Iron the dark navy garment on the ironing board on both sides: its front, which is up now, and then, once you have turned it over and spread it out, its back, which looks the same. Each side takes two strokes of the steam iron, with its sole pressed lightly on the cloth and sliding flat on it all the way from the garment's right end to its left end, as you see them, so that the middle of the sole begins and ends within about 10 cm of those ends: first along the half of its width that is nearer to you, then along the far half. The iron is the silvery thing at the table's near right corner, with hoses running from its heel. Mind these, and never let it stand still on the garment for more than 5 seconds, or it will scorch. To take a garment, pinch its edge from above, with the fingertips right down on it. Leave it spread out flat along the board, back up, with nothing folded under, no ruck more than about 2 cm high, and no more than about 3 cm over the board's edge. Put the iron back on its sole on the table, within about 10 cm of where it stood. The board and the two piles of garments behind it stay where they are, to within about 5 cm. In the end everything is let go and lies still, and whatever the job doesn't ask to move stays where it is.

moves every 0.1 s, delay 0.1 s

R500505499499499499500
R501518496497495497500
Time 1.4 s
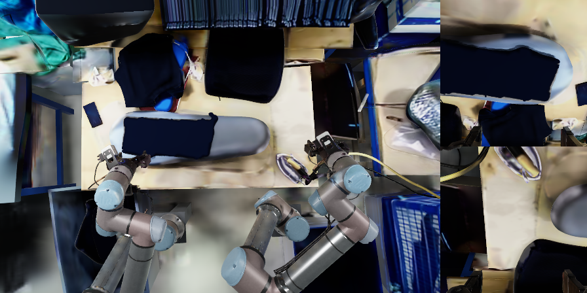C586 R596786275495588547400498494087 L414785264497589546400499496088

R503537490494489495500
R504560483490483492500
R504581475486476489500
R503598466483469487500
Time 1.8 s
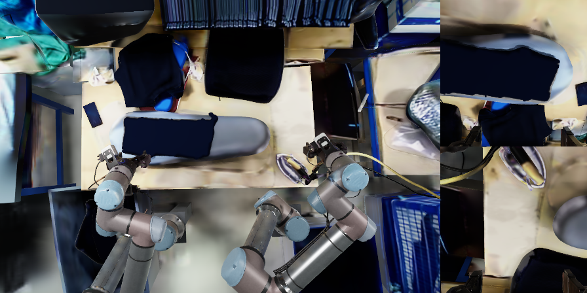C586 R596793273495590543401501486087 L414785264497589546400499496088

R500610458480464487500
R497616451479460488500
R494615446479459489500
R492609443479460491500
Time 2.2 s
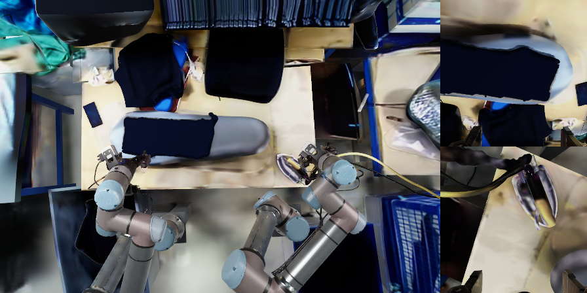C586 R597819264495596527409507459087 L414785264497589546400499496088

R491597445481463493500
R491581451484468495500
R493559462488475497500
R495538474492484498500
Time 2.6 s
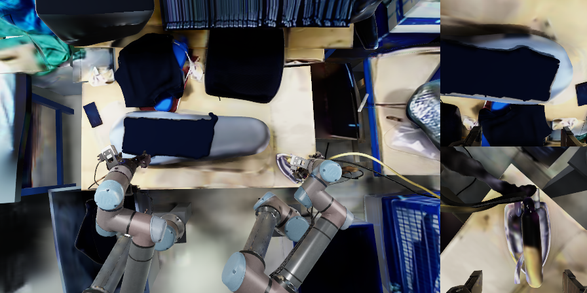C586 R594843252496599510427503432087 L414785264497589546400499496088

R497522485495490499500
R498511492497495499500
R499505496
R500503498
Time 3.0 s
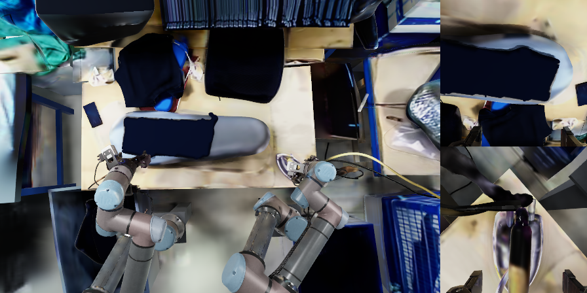C586 R593850247496600504435500424087 L414785264497589546400499496088

hold
hold
hold
hold
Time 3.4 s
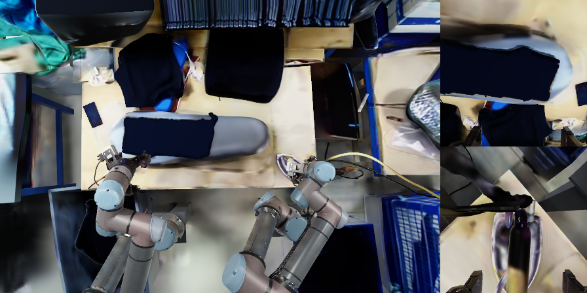C586 R593850246496600503435500424087 L414785264497589546400499496088

hold
R500504501501501501487
R501508501501503501487
R502511501501504501487
R502513501500504500490
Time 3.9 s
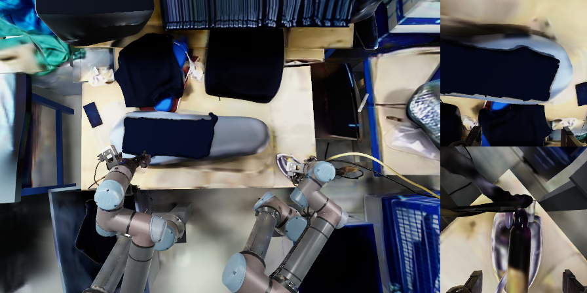C586 R594851246496600503435500424084 L414785264497589546400499496088

R502513500500504500493
R501512500500503500500
R501511500500502500482
R501510500500502500482
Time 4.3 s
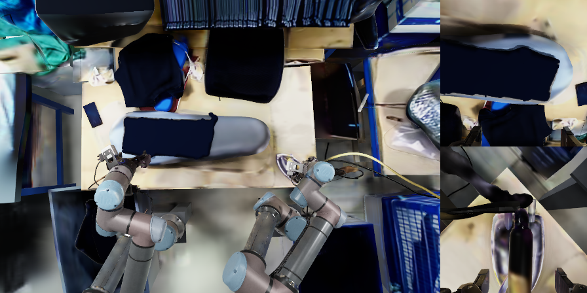C586 R594854247496600504433500426074 L414785264497589546400499496088

R501510500500501500482
R501509500
R500508500500501500489
R500508500
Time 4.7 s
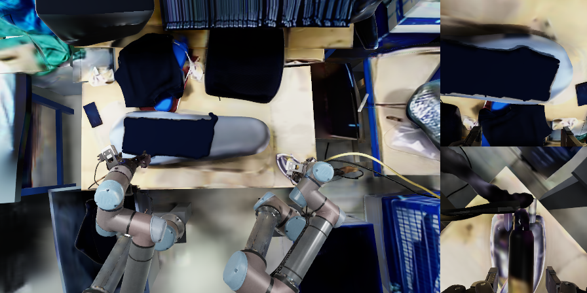C586 R594856247496600504432500427056 L414785264497589546400499496088

R500507500
R500506500
R500506500
R500505500
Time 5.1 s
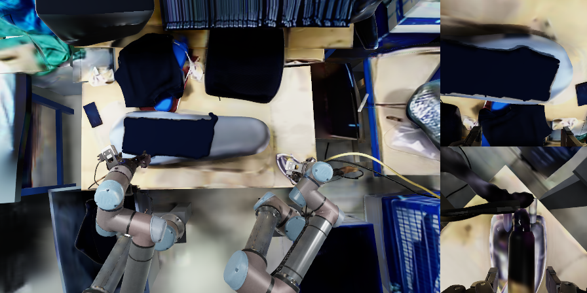C586 R594858247496600504431500427056 L414785264497589546400499496088

R500505500
R500504500
R500504500
R500504500
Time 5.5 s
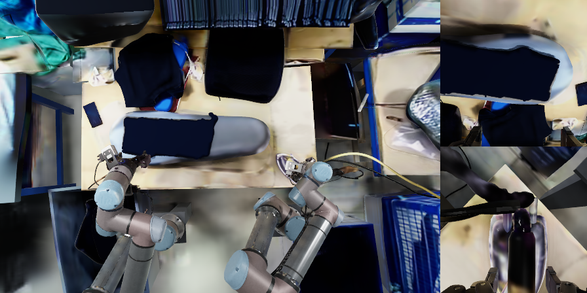C586 R594860247496600504431500427056 L414785264497589546400499496088

R500504500
R500504500
R500504500
R500504500
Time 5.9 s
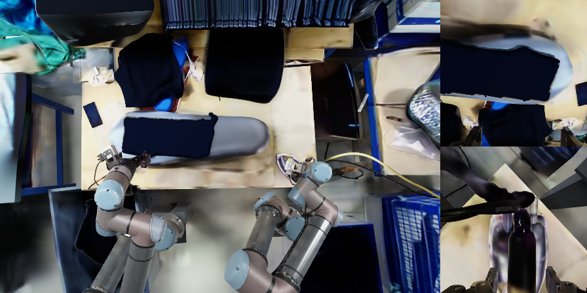C586 R594861247496600504431500427056 L414785264497589546400499496088

R500504500
R500503500
R500502500
hold
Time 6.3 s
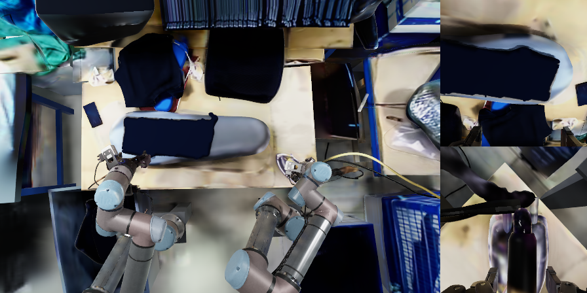C586 R594861247496600504431500427056 L414785264497589546400499496088

hold
hold
hold
R500500500500500500460
R500500500500500500460
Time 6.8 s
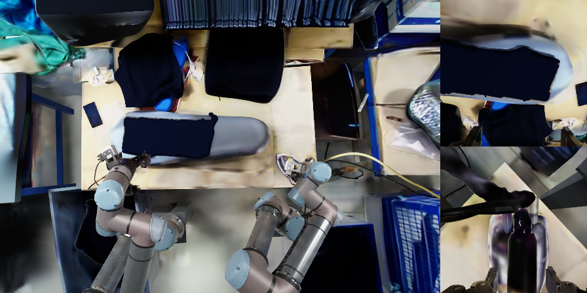C586 R594862247496600504431500427056 L414785264497589546400499496088

R500500500500500500460
hold
R500500500500500500460
R500500500500500500467
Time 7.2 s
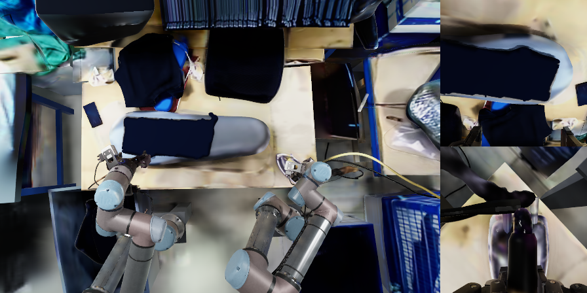C586 R594862247496600504431500427033 L414785264497589546400499496088

R500500500500500500469
R500500500500500500469
R500500500500500500469
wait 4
R500498500 L495497500500500500474
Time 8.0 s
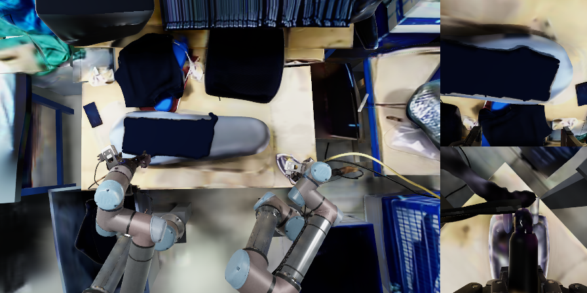C586 R594862247496600504431500427031 L414785264497589546400499496088

R500496500 L490494499500500500474
R500495500 L485490499500500500474
R500493500 L482488499
R501491501 L480487499500500500487
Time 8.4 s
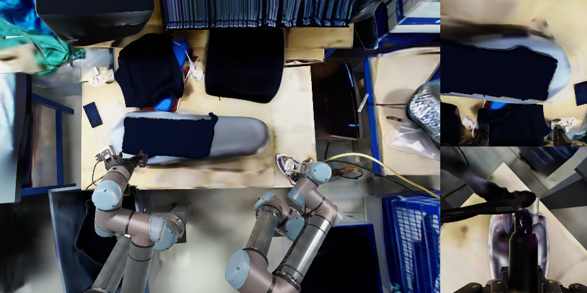C586 R594862246496600503431500427031 L413784264497589546400499496074

R502490502 L479486499
R502489502 L479486499
R502489502 L479486499
R502491502 L483489499
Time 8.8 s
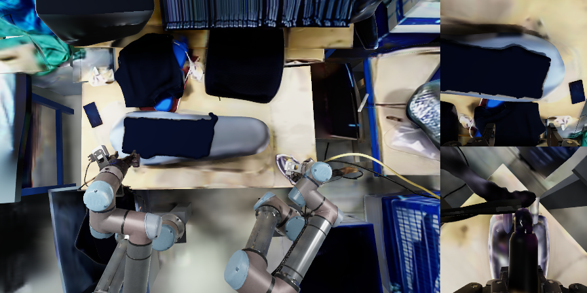C586 R594860246496600503431499427031 L407781264497589546400499496062

R502473502 L467479498
R502455502 L451468496
R498436503501497499490 L436458495
R494422504501495499490 L425451494
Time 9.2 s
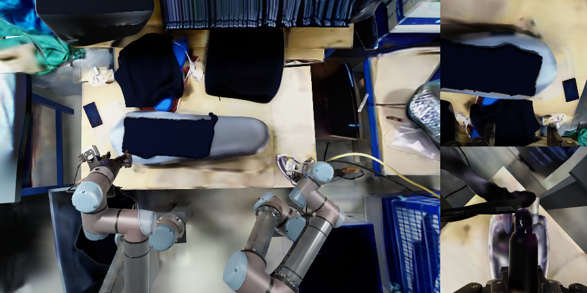C586 R594857246496600503431499427031 L402777264497589546400499496062

R494436504501495499490 L439461495
R482435506501491500490 L436459495
R472435508501487500490 L433458495
R455435512501484500490 L427453495
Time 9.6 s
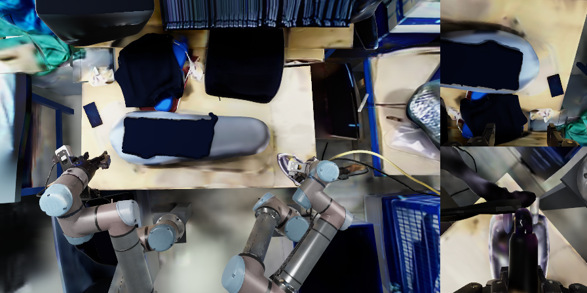C586 R592839247496600503435499424031 L384766263497589546400499496062

R461449511501486500490 L441462496
R451452513501485500490 L437460495
R444454514501485499490 L434458495
R434451517501483499490 L427453494
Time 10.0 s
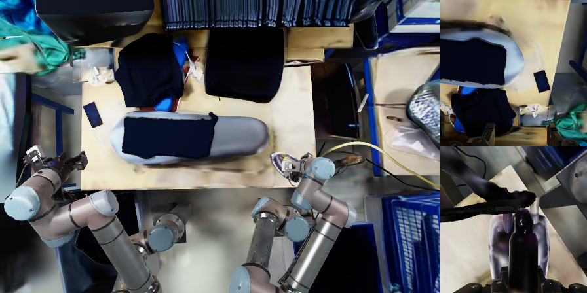C586 R582826249495600502445499417031 L368756262497589546400499496062

R446461514501486499490 L441463495
R462472510501490499490 L458474496
R478483506501494500490 L475485497
R489490504 L487493499
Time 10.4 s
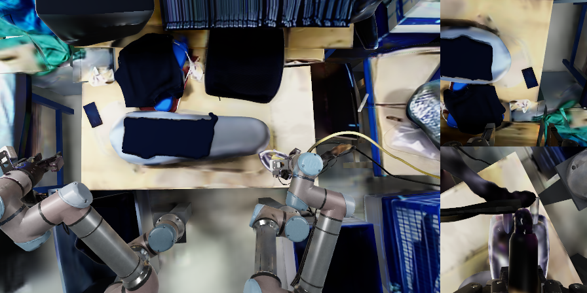C586 R569817252495600502455499411031 L354747261497589546400499496062

R495494503 L494496499
R498495502 L498499500
R499497502
R500498501 L502501500
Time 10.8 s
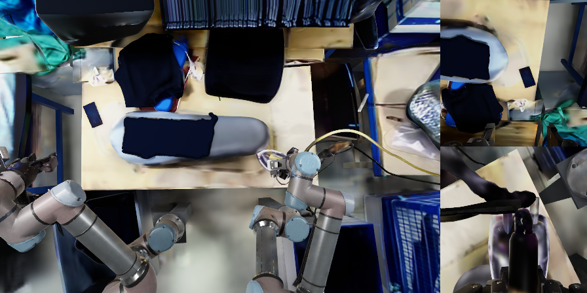C586 R567816253495600502456500410031 L351745260497589546400499496062

L502501500
L502501500
L502501500
L502500501
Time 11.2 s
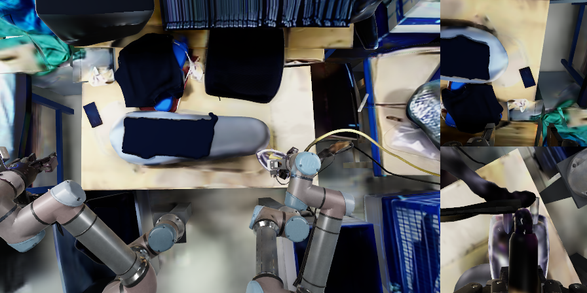C586 R566815253495600502457500410031 L351745260497589546400499495062

L501500500
hold
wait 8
R497499504
R486499513500499500490
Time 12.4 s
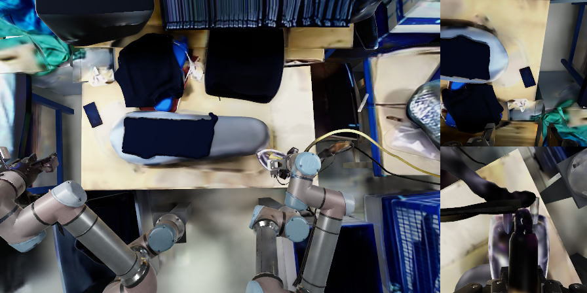C586 R567815253495600503456500410031 L352745260497589546400499496062

R469498527500498500490
R446499542501496500490
R420502554501494500490
R392509558501493501490
